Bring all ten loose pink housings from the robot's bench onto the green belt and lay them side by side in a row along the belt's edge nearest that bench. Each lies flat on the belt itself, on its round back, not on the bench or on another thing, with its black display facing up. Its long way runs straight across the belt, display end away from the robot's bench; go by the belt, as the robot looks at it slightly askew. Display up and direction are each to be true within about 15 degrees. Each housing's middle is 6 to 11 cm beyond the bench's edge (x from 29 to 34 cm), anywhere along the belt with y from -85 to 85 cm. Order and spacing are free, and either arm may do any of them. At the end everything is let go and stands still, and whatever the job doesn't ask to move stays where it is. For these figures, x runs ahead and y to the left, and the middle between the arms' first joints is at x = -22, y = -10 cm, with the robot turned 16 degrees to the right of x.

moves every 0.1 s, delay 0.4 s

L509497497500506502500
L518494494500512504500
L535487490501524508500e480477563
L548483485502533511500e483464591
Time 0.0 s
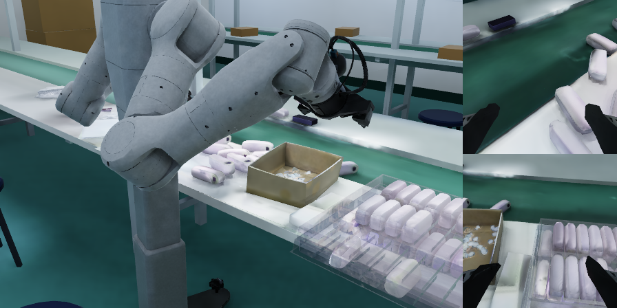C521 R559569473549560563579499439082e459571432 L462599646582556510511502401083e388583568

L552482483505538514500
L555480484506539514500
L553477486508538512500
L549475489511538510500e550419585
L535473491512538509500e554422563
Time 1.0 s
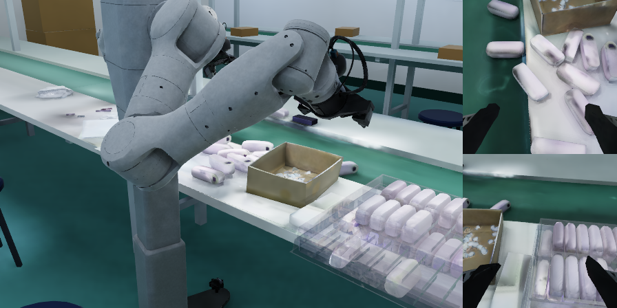C521 R559569473549560563579499439082e459571432 L501586628535580451419500442083e404547632

L445437513534569503500e515337485
L427431520538572500500e495333471
L412426527540573497500e469337458
L400423531540574494500e445347445
L401428534536565493500e433368442
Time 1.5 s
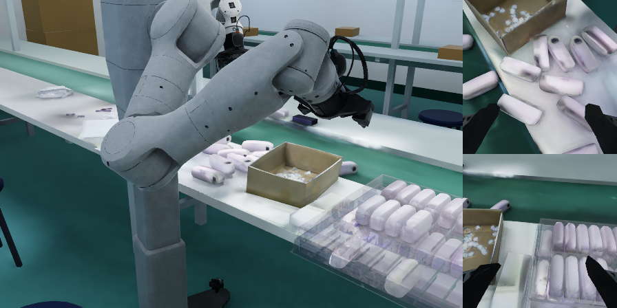C521 R559569473549560563579499439082e459571432 L506581616514584447402504481083e418530639

L406434534531555493500e425390440
L418446532523540495500e428416446
L435458527517527496500e437441455
L454470519511515497500e452464466
L476481510505506497500e471484480
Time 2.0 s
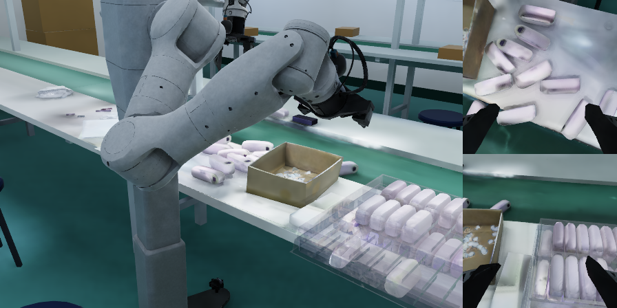C521 R559569473549560563579499439082e459571432 L496569611493595470411507545083e422503637

L495492504
hold
hold
hold
L506509499502504501476
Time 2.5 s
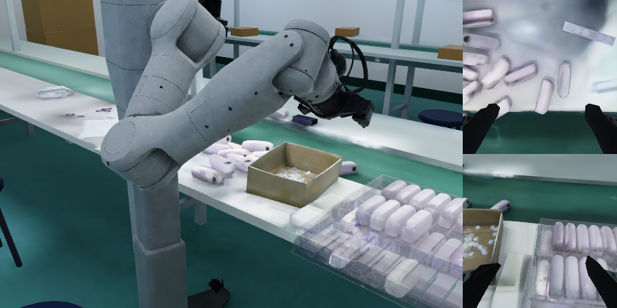C521 R559569473549560563579499439082e459571432 L477557618490599489428500569083e406484625

L512519497504508502476
L520536494507515504487e543484499
L526548492509521505500e559487501
L528556490511524507500
L531561488511525506500
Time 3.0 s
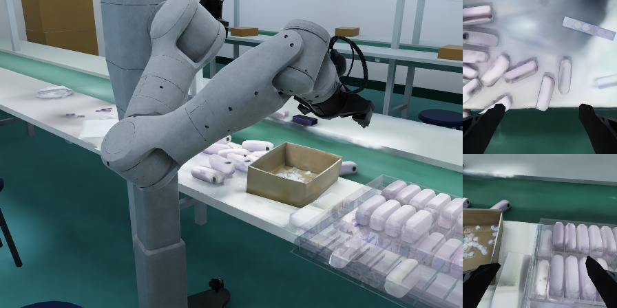C521 R559569473549560563579499439082e459571432 L480560619490599493431498573061e412483625

L532563487511525505500
L532562486511525504500e570533502
L532562486511526502500e565541500
L532564485511526501500
L529561485510524500500
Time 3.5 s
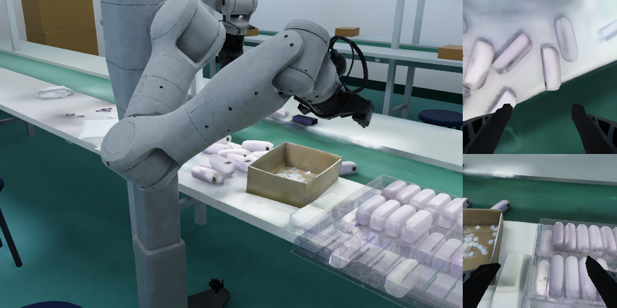C521 R559569473549560563579499439082e459571432 L496583616487598517463479590059e438482626

L528557485509523500500
L520543489507517500500e529540492
L513532491504512500500e517533496
L505518494501506500500
L499507496
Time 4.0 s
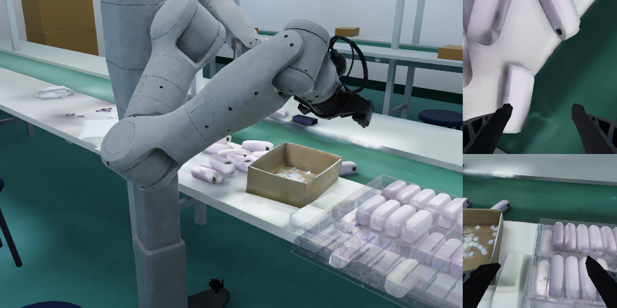C521 R559569473549560563579499439082e459571432 L515612612502591542505458591059e468499623

L500502499
hold
hold
hold
L501510503
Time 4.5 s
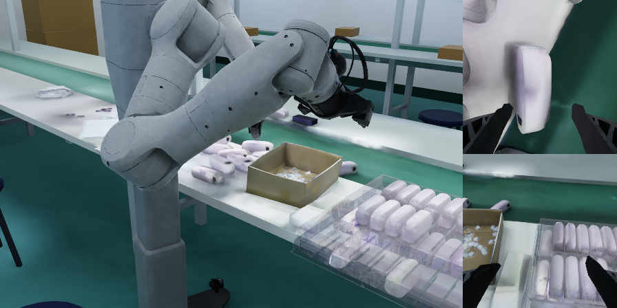C521 R559569473549560563579499439082e459571432 L520623610509588546518453586059e476510621

L502519506
L500525508
L500526508
L499520506500499500488
L499513504500499500488
L500506502500500501475
L500502501500500501480
L500501500500500500485e497504503
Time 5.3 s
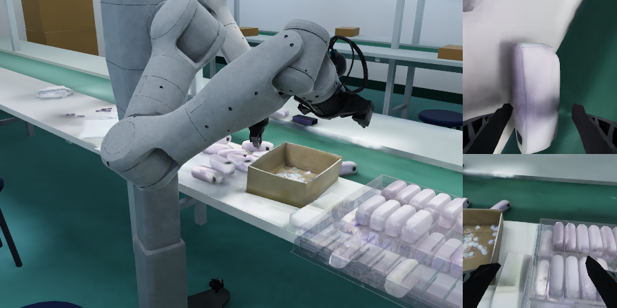C521 R559569473549560563579499439082e459571432 L521632613510588546518453586056e477516621

L500501500500500500485e497504503
L499501500499499500485
L499491500
L499481500
L502475501
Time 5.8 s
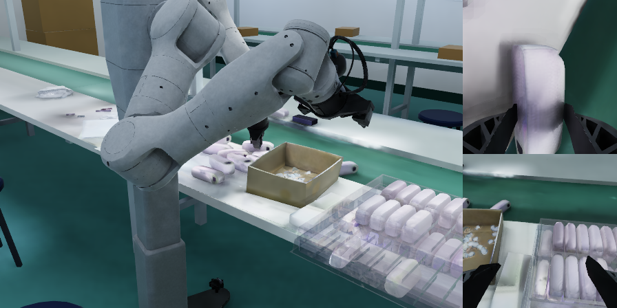C521 R559569473549560563579499439082e459571432 L522634614510588547518452586044e477518621

L503474501
L503483501
L503493501
L501498501
hold
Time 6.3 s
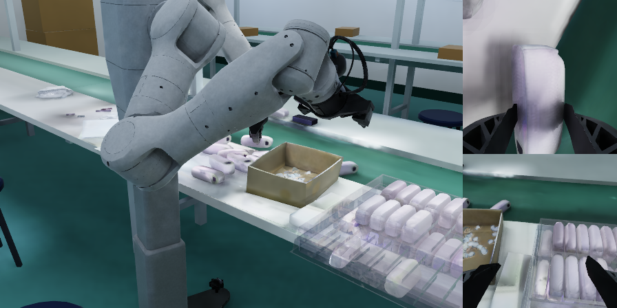C521 R559569473549560563579499439082e459571432 L521628614508589546517454587044e475514622

hold
hold
hold
hold
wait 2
L505497501496497501490
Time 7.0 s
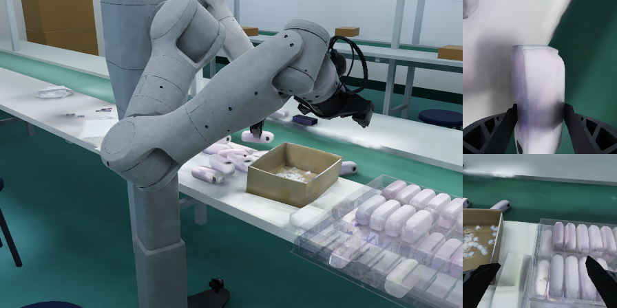C521 R559569473549560563579499439082e459571432 L521625614509588546517453587044e474512623

L510494501492494502490
L518491505483488501490
L521491505476483501490
L522492509473478499490
L519496505471478497490
L515500506471478495490
L514501506471478494490
L512502506472478492490e480518512
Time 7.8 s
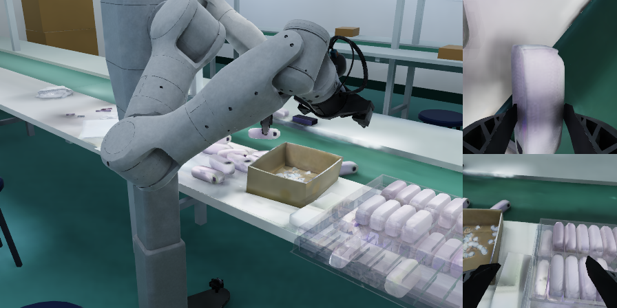C521 R559569473549560563579499439082e459571432 L529622614499599513497487599044e468513627

L512502505473478491490e479519511
L511504506474479489490
L512506506474479486490
L511515507475479484490
L512523506476479483490
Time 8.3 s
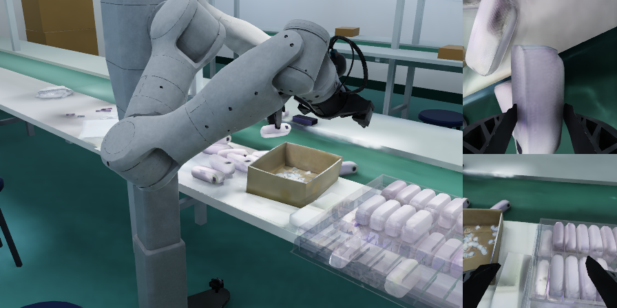C521 R559569473549560563579499439082e459571432 L537621614515593467466536587044e458522634

L507538504484485489490
L503550503491491495490
L503537497496497498490
L499524496
L501508499
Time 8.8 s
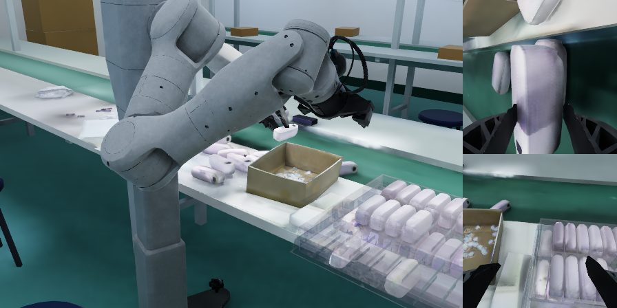C521 R559569473549560563579499439082e459571432 L545625617555562444459579546044e449537636

L500503500
L500499500499499499514
L500498500499499499510
L500499500500500500506
hold
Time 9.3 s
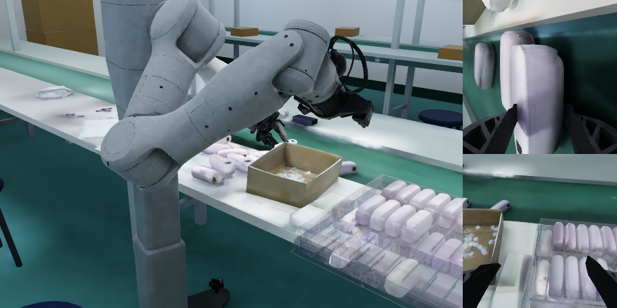C521 R559569473549560563579499439082e459571432 L546637617560557443459582540044e452547632

hold
hold
hold
L496492504
L491485508
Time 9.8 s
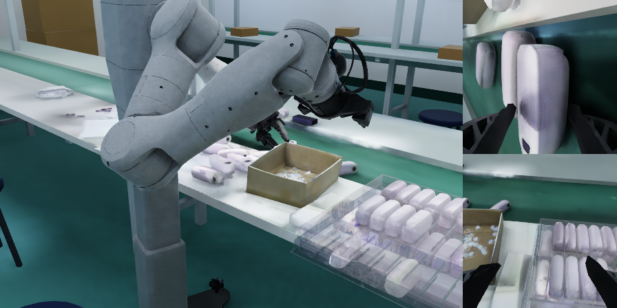C521 R559569473549560563579499439082e459571432 L546637617560556443460583539053e451546633

L483470506503505503500
L476458498506511505500
L471461479511520506504
L463476463516527509500
L461487452517529508500
L461492452517529506500
L458496451517529504500
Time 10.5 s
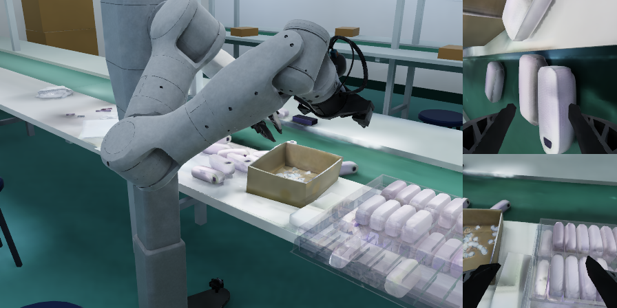C521 R559569473549560563579499439082e459571432 L536626616548564440460577550054e445537637

L459497450518529502500
L458498449518529501500
L458497448518530499500
L457498448518530497500
L456498447518530496500
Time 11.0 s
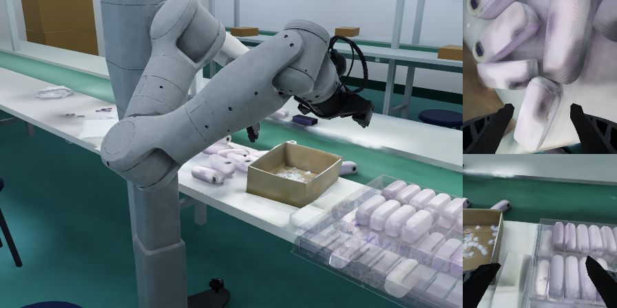C521 R559569473549560563579499439082e459571432 L514623592508587451487549586056e445523638

L458499450516528495500
L460499453515527494500e551502470
L469500465511521495500e541508473
L475501471505515497500
L488501486502507498500
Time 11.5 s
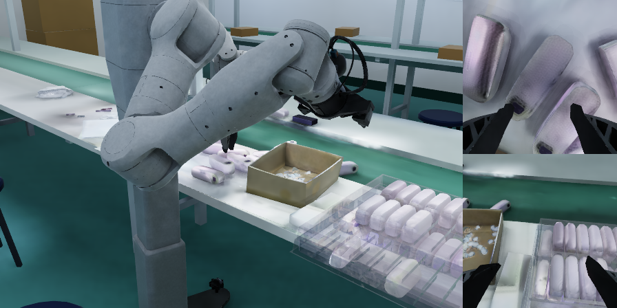C521 R559569473549560563579499439082e459571432 L493622568495599485536516592056e459516633

L494500494
hold
hold
hold
hold
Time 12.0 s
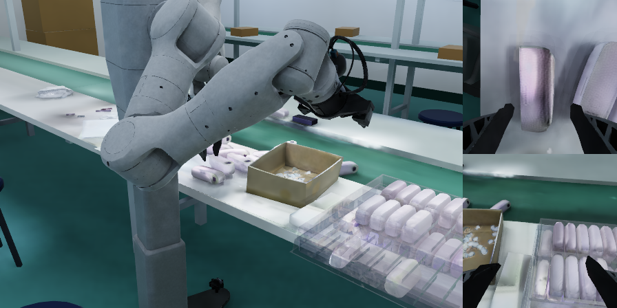C521 R559569473549560563579499439082e459571432 L482622555500600500560500580056e475518622

L499511499
L499521498
L497527499
L497528499
L497521499
L497514499
L499506500500500501472
L499502500500500501472
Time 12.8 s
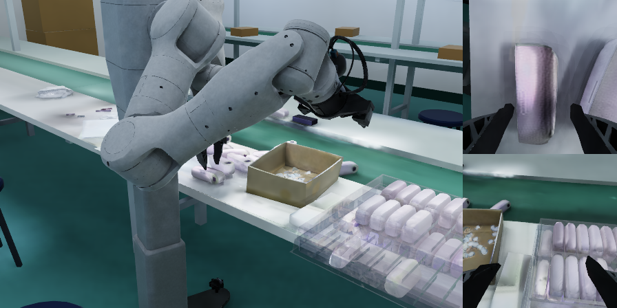C521 R559569473549560563579499439082e459571432 L483630554502600500560499580056e477523622

L500501500500500501484e498505502
L500501500500500500489e498505502
L500501500500499500489
L500500500500499500489
L500491500
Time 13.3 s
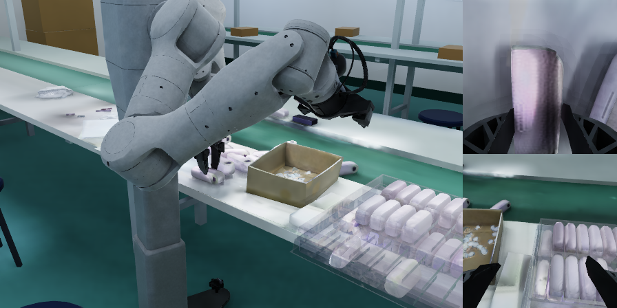C521 R559569473549560563579499439082e459571432 L482635554500600500560500580041e477527621

L500482500
L502476501
L502475501
L502485501
L503495501
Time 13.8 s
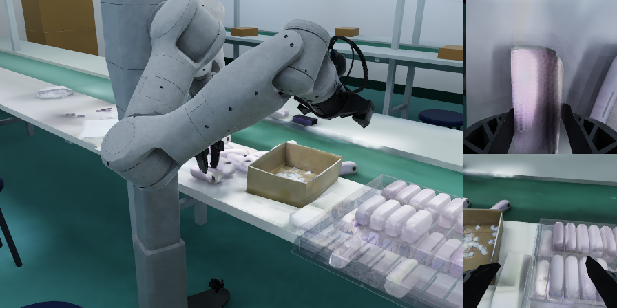C521 R559569473549560563579499439082e459571432 L481632554500600500559501581041e477526621

L501499501
hold
hold
hold
hold
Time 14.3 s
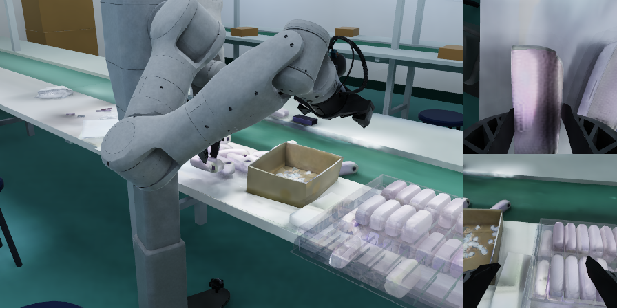C521 R559569473549560563579499439082e459571432 L482626554500600500559500581041e475521623

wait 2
L505495508500495500490
L510490516500489500490
L523490535500480500490
L533491550500472500490
L539495561501469499490
L539498562501470499490e461506521
L539500562501471499490e468511516
L537502560499470499490
L536501560500470500490
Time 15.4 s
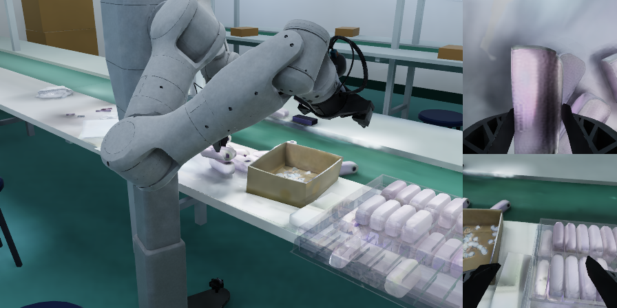C521 R559569473549560563579499439082e459571432 L491622570499600500531501595041e464516631

L537501561500471500490
L539500561501471499490e501512501
L538500561501471500490e506516499
L534513556499472500490
L534523554500472500490
